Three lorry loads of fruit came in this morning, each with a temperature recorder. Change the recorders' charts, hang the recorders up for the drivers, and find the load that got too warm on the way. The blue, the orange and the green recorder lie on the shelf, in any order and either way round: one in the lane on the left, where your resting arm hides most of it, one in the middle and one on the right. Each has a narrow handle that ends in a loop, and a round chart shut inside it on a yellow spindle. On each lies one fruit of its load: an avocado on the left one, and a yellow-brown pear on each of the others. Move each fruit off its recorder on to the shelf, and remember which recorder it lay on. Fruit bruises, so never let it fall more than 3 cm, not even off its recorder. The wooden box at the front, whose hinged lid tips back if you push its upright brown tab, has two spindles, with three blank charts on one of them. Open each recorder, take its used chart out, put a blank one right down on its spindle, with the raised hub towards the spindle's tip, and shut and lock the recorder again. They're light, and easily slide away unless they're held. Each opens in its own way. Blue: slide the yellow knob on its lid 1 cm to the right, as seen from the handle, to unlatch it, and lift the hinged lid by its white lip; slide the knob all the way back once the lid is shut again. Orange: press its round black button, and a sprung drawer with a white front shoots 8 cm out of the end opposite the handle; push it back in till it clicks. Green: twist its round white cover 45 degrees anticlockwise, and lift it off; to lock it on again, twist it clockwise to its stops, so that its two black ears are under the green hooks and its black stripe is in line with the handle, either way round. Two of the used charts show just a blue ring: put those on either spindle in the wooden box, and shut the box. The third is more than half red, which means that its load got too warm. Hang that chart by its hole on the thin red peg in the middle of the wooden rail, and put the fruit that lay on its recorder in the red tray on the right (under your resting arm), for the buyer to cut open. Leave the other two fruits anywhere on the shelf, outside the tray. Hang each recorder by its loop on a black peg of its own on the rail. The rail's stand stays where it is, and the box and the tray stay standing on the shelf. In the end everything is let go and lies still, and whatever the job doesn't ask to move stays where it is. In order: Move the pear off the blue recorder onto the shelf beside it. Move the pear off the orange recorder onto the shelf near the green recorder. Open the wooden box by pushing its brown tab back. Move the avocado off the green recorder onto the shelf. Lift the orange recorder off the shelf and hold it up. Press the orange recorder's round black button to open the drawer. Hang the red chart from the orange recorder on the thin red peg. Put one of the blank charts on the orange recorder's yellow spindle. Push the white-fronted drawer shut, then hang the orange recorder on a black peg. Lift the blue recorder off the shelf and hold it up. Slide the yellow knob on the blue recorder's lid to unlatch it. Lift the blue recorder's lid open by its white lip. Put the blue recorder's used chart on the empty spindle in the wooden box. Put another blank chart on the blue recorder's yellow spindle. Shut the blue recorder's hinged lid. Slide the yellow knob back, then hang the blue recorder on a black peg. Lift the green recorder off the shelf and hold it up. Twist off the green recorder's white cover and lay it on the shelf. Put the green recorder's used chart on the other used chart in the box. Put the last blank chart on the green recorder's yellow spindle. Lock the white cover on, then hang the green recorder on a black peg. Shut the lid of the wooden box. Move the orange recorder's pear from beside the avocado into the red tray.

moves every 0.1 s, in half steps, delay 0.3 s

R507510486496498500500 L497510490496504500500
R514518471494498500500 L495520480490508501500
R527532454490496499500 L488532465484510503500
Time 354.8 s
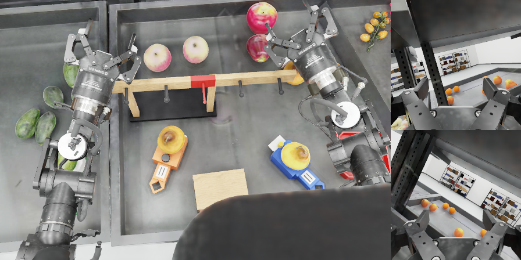C571 R546672385455493589579451536088e582656267 L459665371528481594406476523088e439665249

R532540444486494499500 L489538457482512503500e451496460
R536544444486496499500 L487542455482512505500e447492462
R534544444484496499500e552512448 L491544455479512507500
R534546442482496499500e556506448 L493544453478510504500
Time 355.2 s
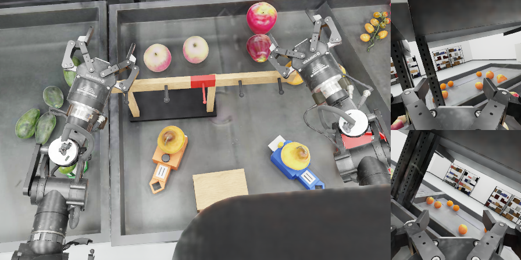C571 R550676377452499588578453542088e586660260 L458670365535490593408479533088e434665244

R536546440482496495500 L497544452478510502500
R530548442480496495500 L499546452478508502500
R526548442478496496500 L503546454476508504500
R528546442478498498500 L505546454476506504500
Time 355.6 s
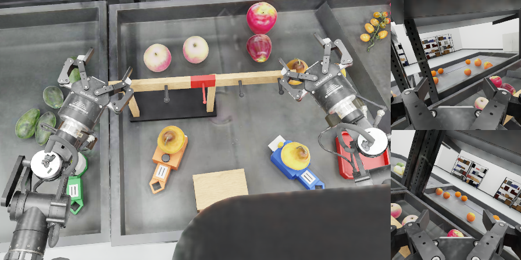C571 R556684366449509586576458549088e595662250 L457679356543505590411483543088e427664237

R526548444476498496500 L507546454478506504500
R522550443474500496500 L511550455476506502500
R522548443476500496500 L511550457476504502500
R518550443476500496500e531488464 L515550459478504504500
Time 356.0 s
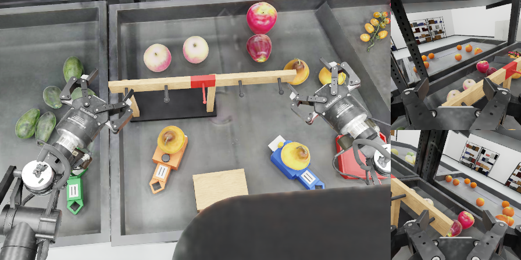C571 R560694354448524582574466558088e601662241 L458688347546522586414488549088e423663230

R518552445476502494500e530486468 L519552459476504504500e487492487
R518550447476502494500 L519550461476502504500e487492491
R514552447476502496500 L521552463477502506500
R510554445474502496500 L527554464477504506500
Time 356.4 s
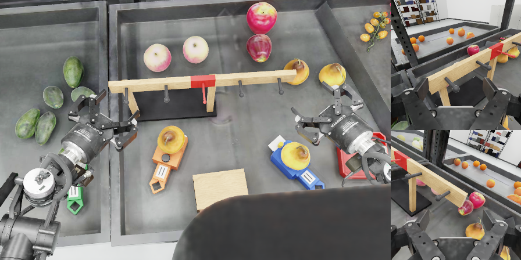C571 R564704343449539577574474562088e605661234 L461699339548538579415496553088e422662227

R510554445474502494500 L529554466477504506500
R510552445476502494500 L530554472479504507500
R510552445476500496500e523484488 L534554476479504509500
R510554445476500496500e525484494 L534558478479504511500
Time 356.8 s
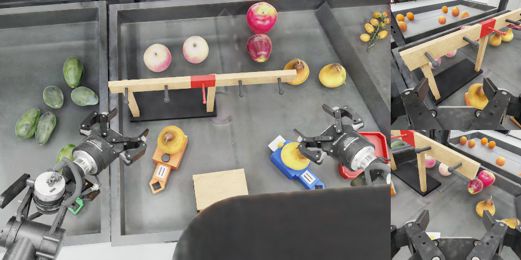C571 R566715333452554569575483565088e608659229 L466711331547553570417501555088e421662227

R519548453478498494500 L535552484483504511500
R515542461480498497500 L531544488487504509500
R512534469484498497500 L529534492489504507500
R508526474488498497500 L521528493491502507500
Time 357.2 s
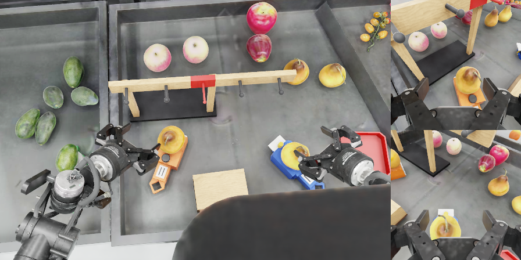C571 R568725322453566559574493567088e611657227 L472723327544566560418503557088e424663229

R507520480490498497500 L518522497494502506500
R505514486494498500500e517486511 L512516497496502504500
R505512490496498500500e519486513 L510512499496502504500
R511510493496498496500 L508512499
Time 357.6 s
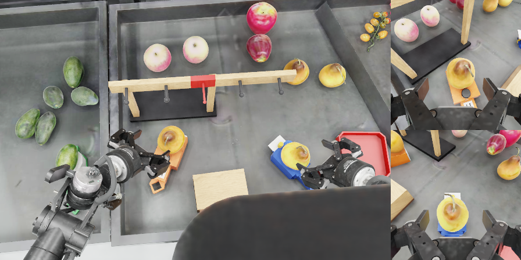C571 R570731316454572552573498568088e613656227 L477729325542572555419503559088e428664233

R507508492496498498500 L510512501498500504500
R505510492496498500500 L508512499496500504500e497496516
R505510492494498500500 L510510497496502504500e495496518
R503510492 L502512500498502506500
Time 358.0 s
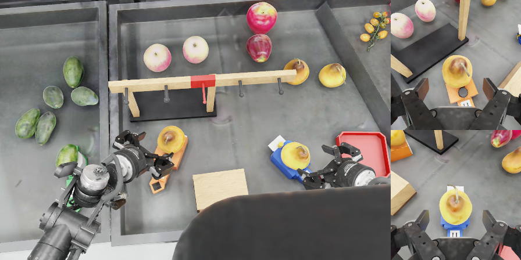C571 R571734314454574549572499569088e615654229 L479732325541574553419502559088e429665235

R500504496e509490509 L502508500
Re509492509
R506498504
R502498504
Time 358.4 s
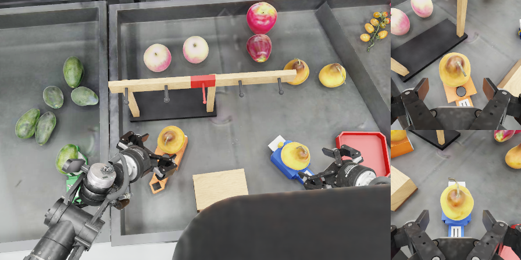C571 R571736312453575546572502569088e615654229 L480734324540576551420502560088e429665237

hold
hold
R493510508 L503510508
R489520513 L509520515
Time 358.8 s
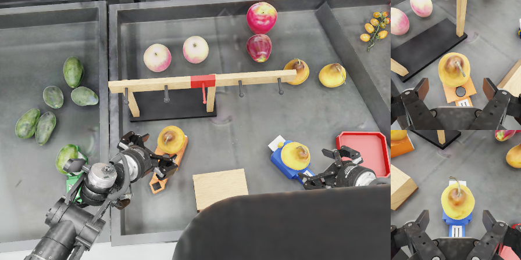C571 R572735312454575546572501570088e616654231 L480734324540576551420502560088e430665237

R478528521 L516528523
R476530524 L520530524
R476526524 L519526521
R483518517 L515518517
R485514513e490502523 L511514513e504494526
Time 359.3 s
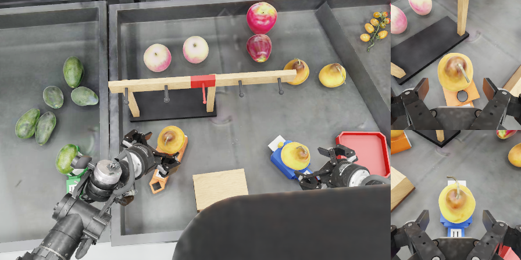C571 R569741316454576546572501570088e613656234 L482739328539577551420502559088e433665241

R487514511e492500524 L509512511e500492524
R491512513 L503510512
R491510511 L503510512
R489510507 L507508509
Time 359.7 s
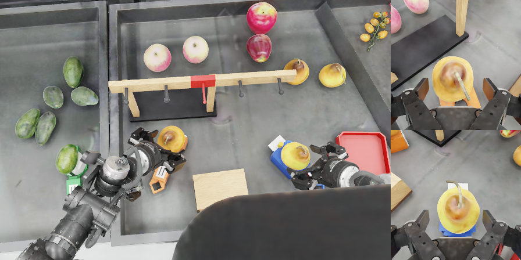C571 R567745318454576546572501570088e610658238 L485743330540577551420502560088e436665246

R489510507 L507508509
R489512507 L509508509
R492508505 L508506507
R492502501 L504502502e495494510
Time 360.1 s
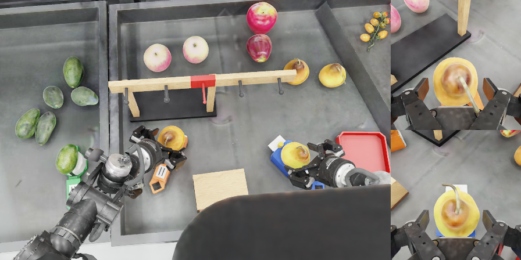C571 R566747320454576547572501569088e608658241 L485745332539577551420502559088e438664249

R494500500 Le491494507
R496500498 L496498502
R496500498 L498498502
hold
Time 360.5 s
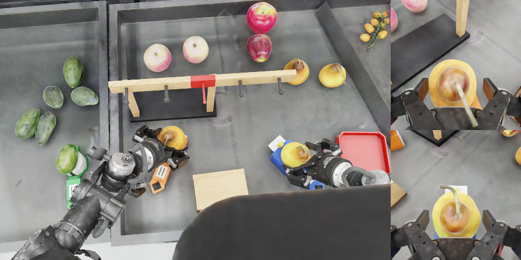C571 R565748321454575547572501569088e607659242 L487746333540577551420502560088e439664251

hold
hold
R500502498500500500495 L500500500500500500495
R500502498500500500495 L500500500500500500495
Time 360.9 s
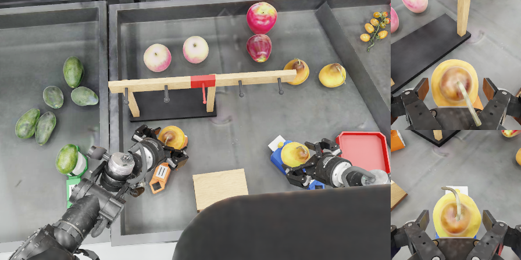C571 R565747321454575547572501570088e607659242 L486746333539577551420502560088e438664251

R500500498498500500490 L500500500500500500490
R500500500500500500490 L500500500500500500490
R500498502500500500490 L500500500500500500490
R502500500500500500490 L500500500500500500490
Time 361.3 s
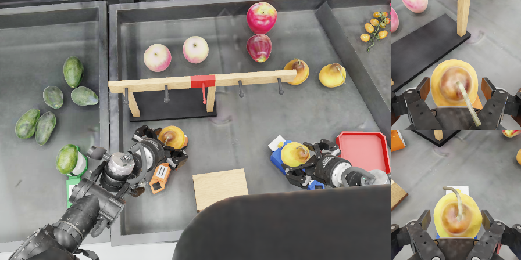C571 R565748320454576546572501570081e607659242 L486746333539577551420502560081e438664251

R502500500500500500490 L500500500500500500490
R502500500500500500490 L500500500500500500490
R502502500500500500490 L498500500500500500490
R500502500500500500495 L498500500500500500490
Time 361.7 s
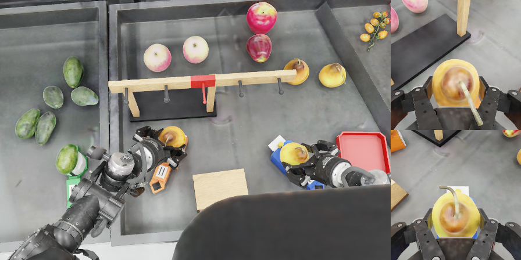C571 R564747321453575547572501570071e607659242 L486746333539576551420502560070e438664251

R500502500498500498495 L498500500500500500495
R502502500498500498495 L500500500500500500495
R502502500500500500505 L500500500500500500495
L500500500500500500505
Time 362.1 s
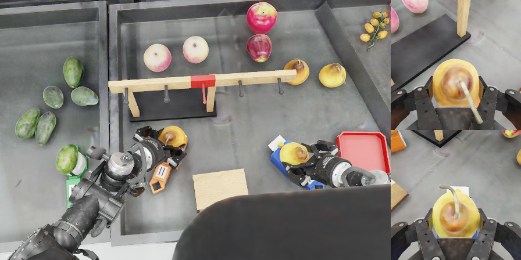C571 R564747321453575546572501570070e607659242 L486746333540576551420502560067e438664251

hold
hold
L500490500
L500480500
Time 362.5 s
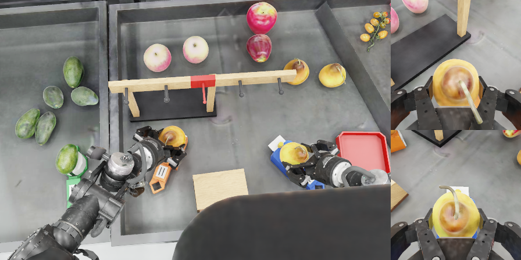C571 R564747321453575546571501570070e607659242 L486746333540576551420502560068e438663251

L488462495502498498500
L477448490504494498500
L456460477504488500500
L444474466504486498500
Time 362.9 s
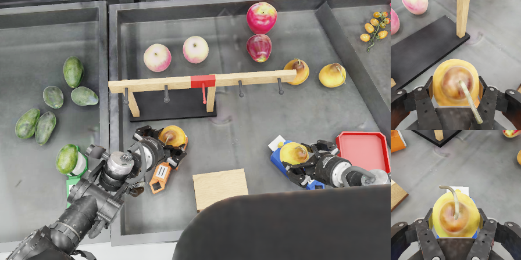C571 R564747321453575546571501570070e607659242 L486742332540576551420502560068e435663248

L437484459502484498500e452492442
R502494498 L435486461500482500500e458490445
R502488498 L437488461500482500500
R502484502 L435490461500482498500
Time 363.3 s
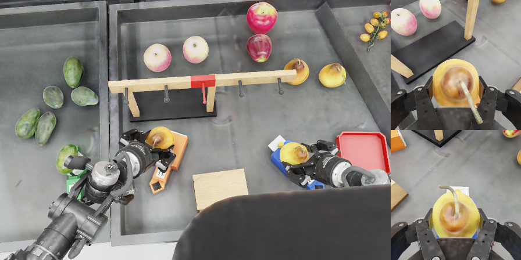C571 R564747321453575546571501570070e607659242 L476735327535574557414501551068e427663238

R502488504 L458494473500488498500
R506482506502504500500 L456494473500488500500
R508474507e522486496 L446490470500482498500
R509468509502506500500e524484496 L432494463498480500500
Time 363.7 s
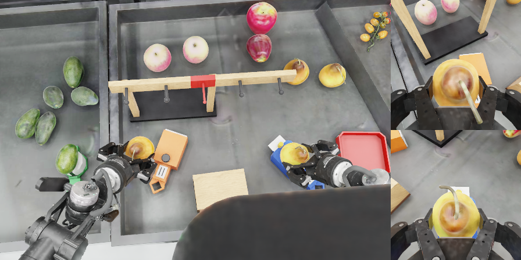C571 R564746320453576546571502570070e608658241 L464733320529574560409502541068e420661227

R510478507 L458498473498488500500
R515488513502510502500 L458498475498486500500
R527496520500518504500 L446496472498480498500
R530496522500522504500 L432498465496478500500
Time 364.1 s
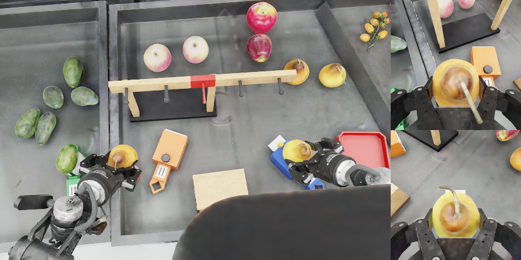C571 R565741321455576548574501568070e611656240 L454732314522575563405502531068e418658219

R517496515502514502500 L456500475496486500500
R515500513502514502500 L456502477496486500500
R521502520502520504500 L444502474496480500500
R525504520500524504500 L430504469496476502500
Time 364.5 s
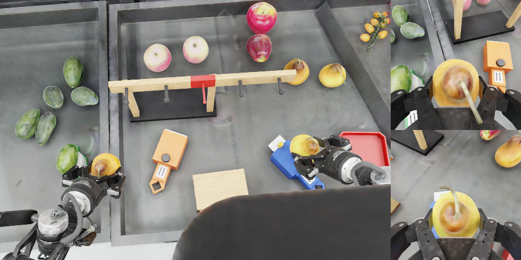C571 R571741325460575553581502558070e611657239 L443731309515576563402504519068e416656213

R513502513500516504500 L457502479498486500500
R511504513502514504500 L455504481498486500500
R517506515502520502500 L441506478498478500500
R519508517500524502500 L428510471496474502500
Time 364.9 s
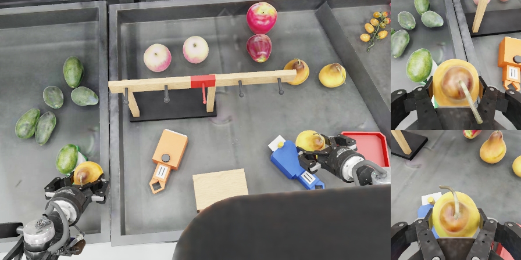C571 R575741328466574558588504547070e609658239 L432732303507578563400504506068e416654208

R509504511500516504500 L455510479496484502500
R509506511500516502500 L455512485498484502500
R515508515500520500500 L441514484498478500500
R513512515500524502500 L429518477498474502500
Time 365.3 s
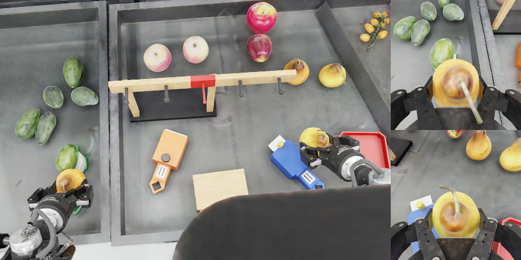C571 R579743331473574562594505535070e606660238 L421733299498579561400503492068e416653204

R505506512502516502500 L455512485500484502500
R503506512500514500500 L457516487500484502500
R509508517500520498500 L441520488500478502500
R509508519500524500500 L431524487500474502500
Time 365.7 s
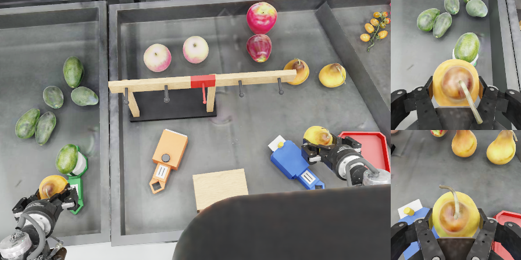C571 R582746333482575564597505522070e602662239 L410736295488580559402502478068e417653203

R499504512502516502500 L456514495502482500500
R501504512502514500500 L458518499504482500500
R507508513500520498500 L444528498504478502500
R505510514500522498500 L436532497504476502500
